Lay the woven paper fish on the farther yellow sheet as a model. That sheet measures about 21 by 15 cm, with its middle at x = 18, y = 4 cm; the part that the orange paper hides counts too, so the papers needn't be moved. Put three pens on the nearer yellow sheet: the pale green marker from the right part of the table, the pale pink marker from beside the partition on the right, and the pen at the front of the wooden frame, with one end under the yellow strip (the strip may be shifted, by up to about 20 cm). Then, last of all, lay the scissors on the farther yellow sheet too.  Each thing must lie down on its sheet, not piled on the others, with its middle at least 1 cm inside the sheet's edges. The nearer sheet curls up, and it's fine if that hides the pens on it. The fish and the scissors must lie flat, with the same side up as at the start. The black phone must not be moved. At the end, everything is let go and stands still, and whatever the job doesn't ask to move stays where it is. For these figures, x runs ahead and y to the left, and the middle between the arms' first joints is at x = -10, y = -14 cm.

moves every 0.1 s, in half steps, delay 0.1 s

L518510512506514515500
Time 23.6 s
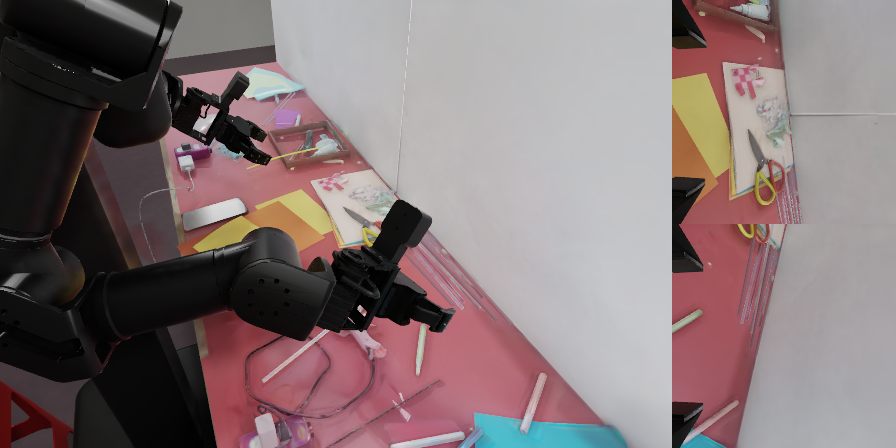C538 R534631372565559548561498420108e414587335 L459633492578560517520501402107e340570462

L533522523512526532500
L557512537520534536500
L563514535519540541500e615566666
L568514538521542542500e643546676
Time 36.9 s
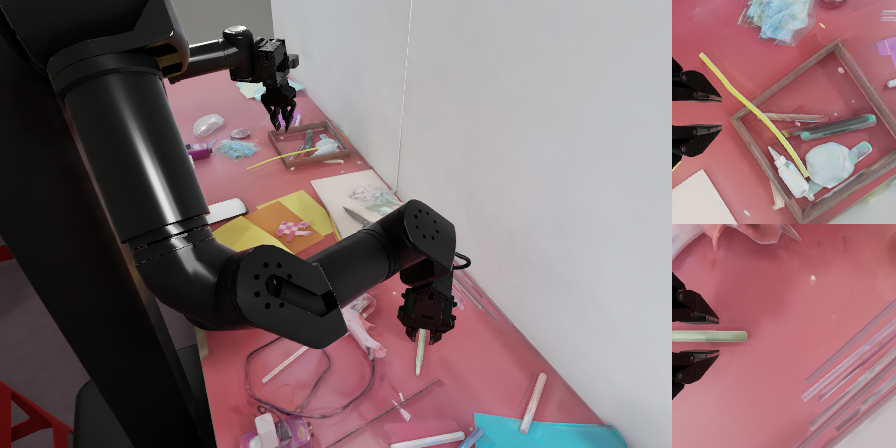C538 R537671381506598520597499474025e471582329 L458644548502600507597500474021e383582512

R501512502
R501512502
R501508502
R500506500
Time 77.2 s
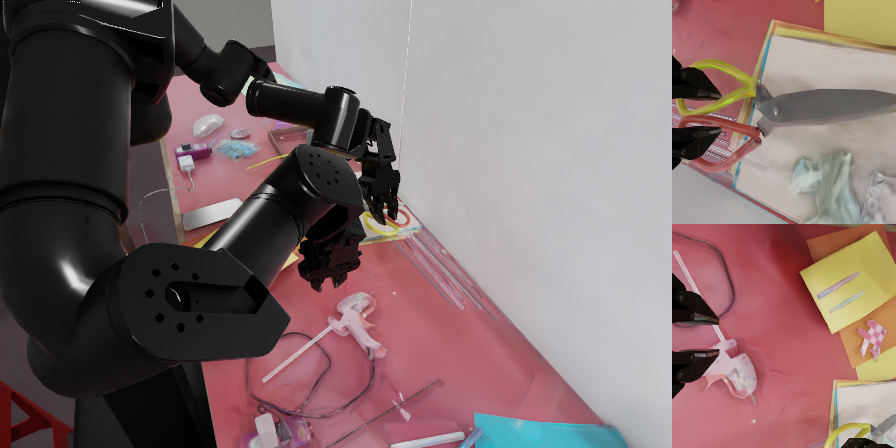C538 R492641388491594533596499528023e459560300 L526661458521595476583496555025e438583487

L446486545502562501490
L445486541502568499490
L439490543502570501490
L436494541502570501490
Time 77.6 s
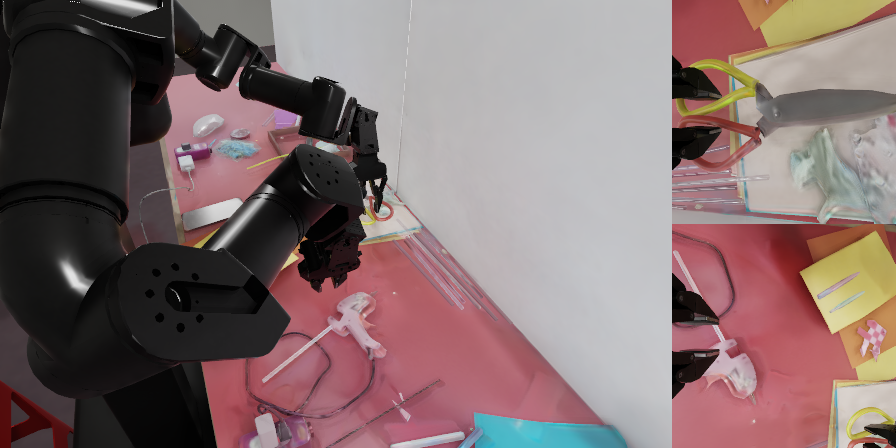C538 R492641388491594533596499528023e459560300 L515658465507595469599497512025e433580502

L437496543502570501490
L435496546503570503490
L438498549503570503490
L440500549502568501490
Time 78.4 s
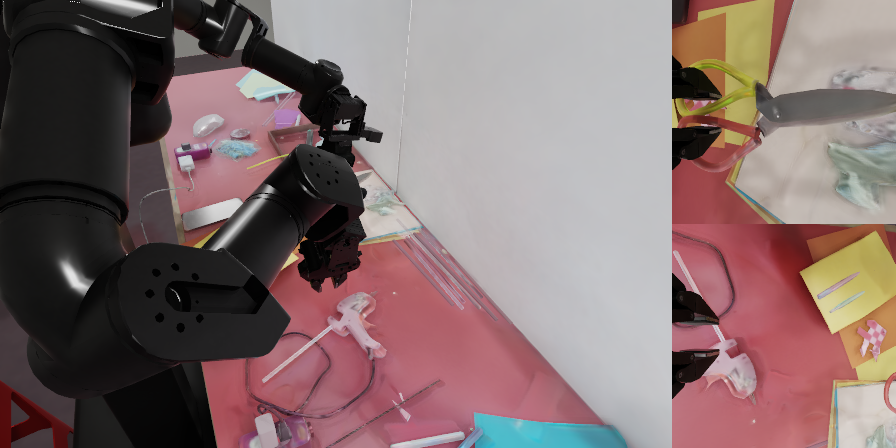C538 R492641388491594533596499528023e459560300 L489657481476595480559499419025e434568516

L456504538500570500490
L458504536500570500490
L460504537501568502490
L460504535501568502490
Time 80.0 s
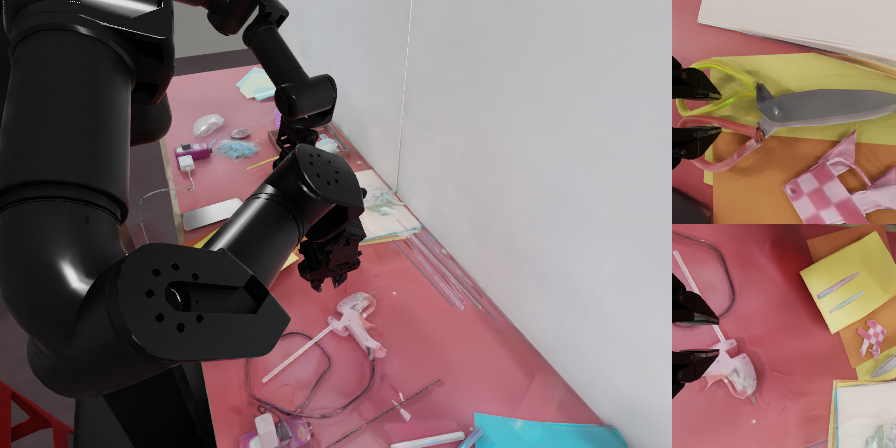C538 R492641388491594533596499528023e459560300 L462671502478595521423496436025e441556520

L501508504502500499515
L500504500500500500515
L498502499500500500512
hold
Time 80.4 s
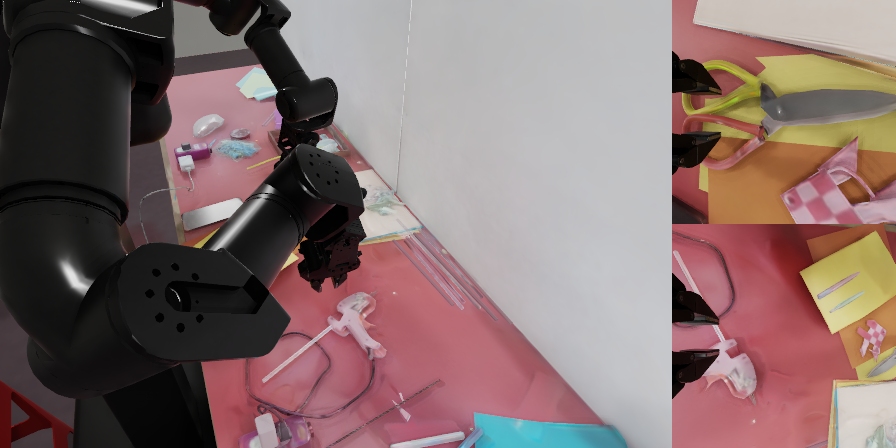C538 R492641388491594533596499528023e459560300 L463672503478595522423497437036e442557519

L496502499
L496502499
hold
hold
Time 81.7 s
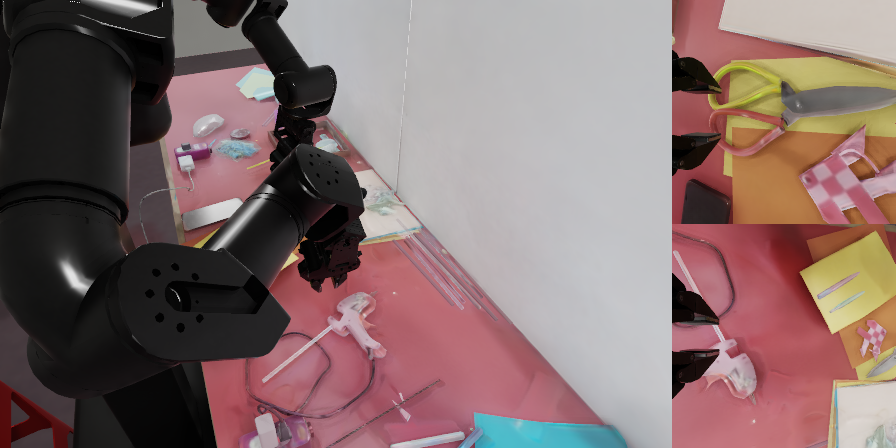C538 R492641388491594533596499528023e459560300 L461662504477595522423496436038e438551525

L477414564484480477500e389412591
L462424584483474475500e357412585
L459434583483476475500
L460450570487480481500
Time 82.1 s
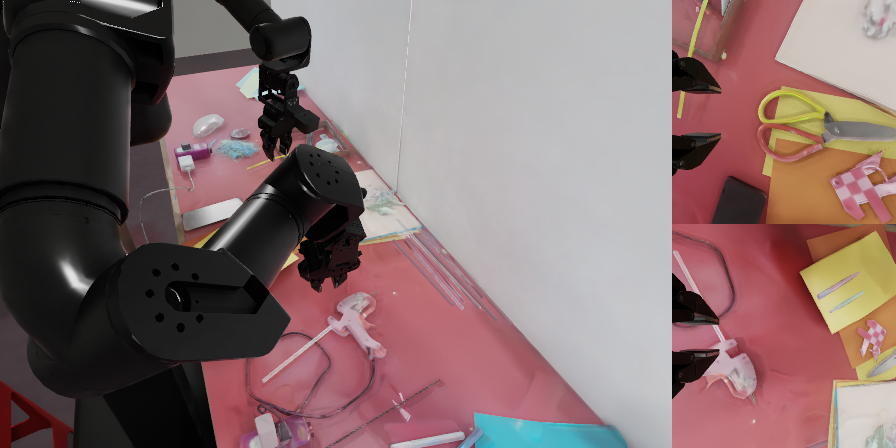C538 R492641388491594533596499528023e459560300 L455646517490599509432499426038e417536539

L465458557488482485500
L477470539491488488500
L483480531496492493500
L493490512
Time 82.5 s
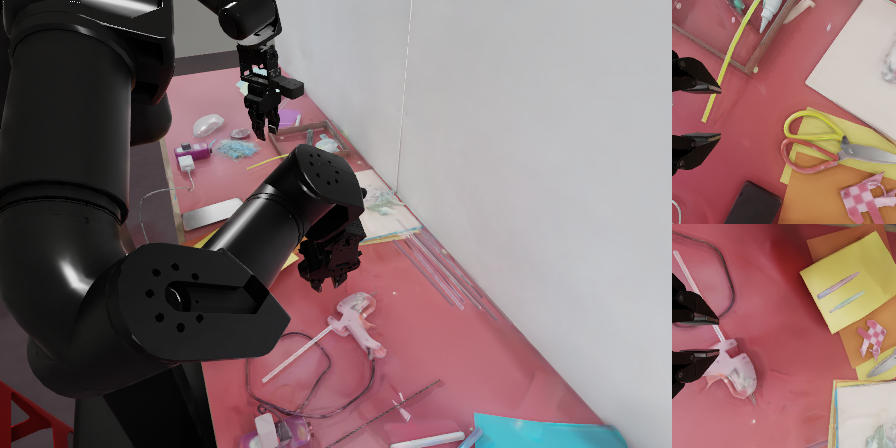C538 R492641388491594533596499528023e459560300 L449639528499600501441500419038e394530543

L499496504
hold
hold
hold
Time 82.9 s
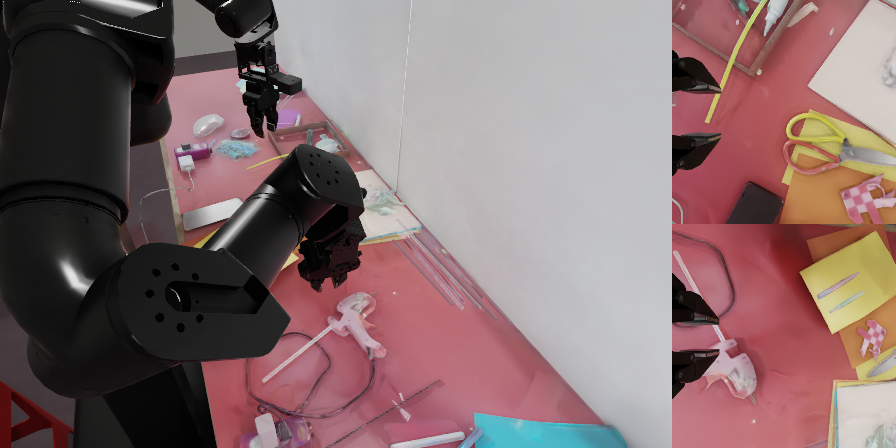C538 R492641388491594533596499528023e459560300 L449638529500600500441500419038e391529543

hold
hold
hold
hold
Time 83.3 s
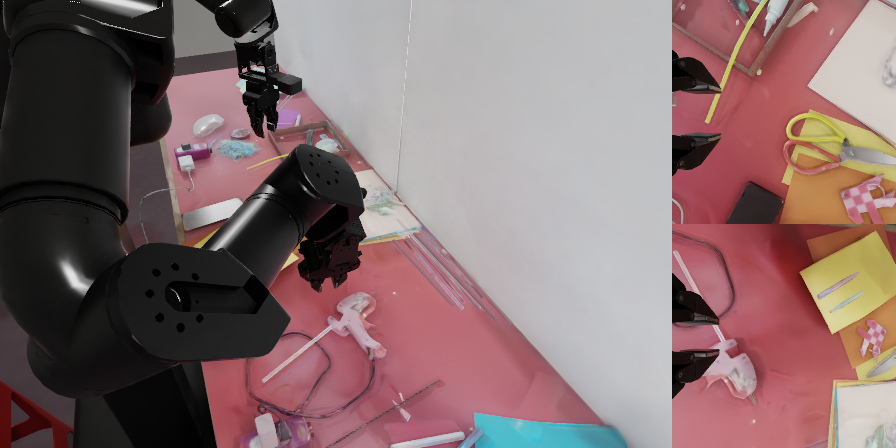C538 R492641388491594533596499528023e459560300 L449638529500600500441500419038e391529543

hold
hold
hold
hold
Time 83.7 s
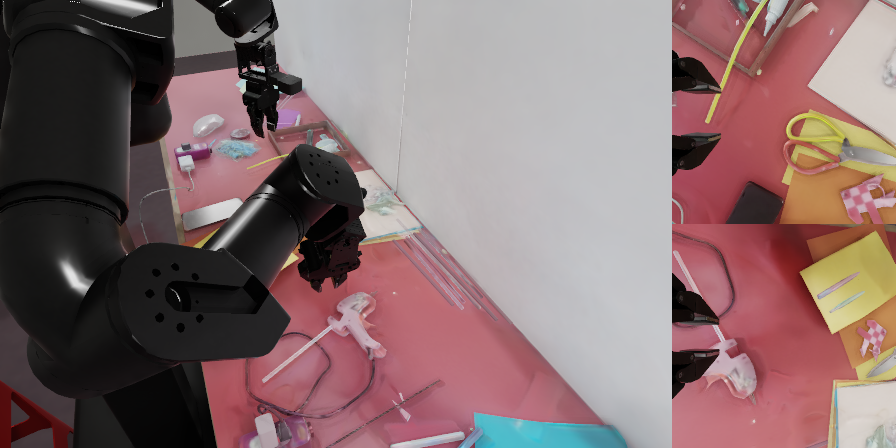C538 R492641388491594533596499528023e459560300 L449638529500600500441500419038e391529543

hold
hold
hold
hold
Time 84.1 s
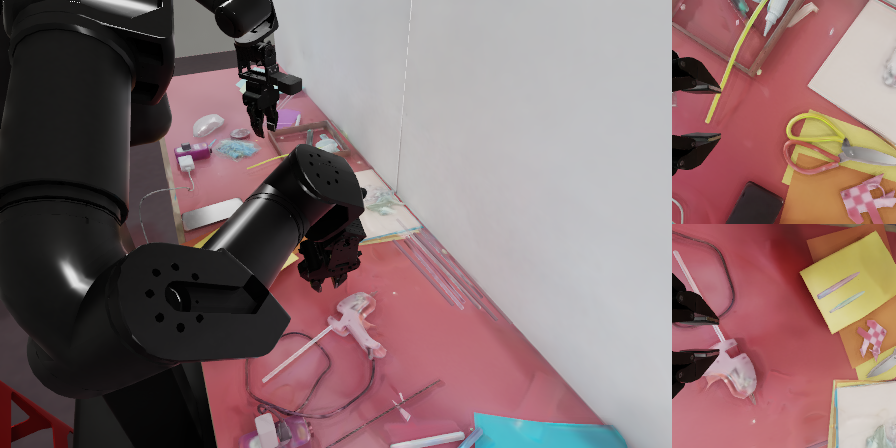C538 R492641388491594533596499528023e459560300 L449638529500600500441500419038e391529543

done
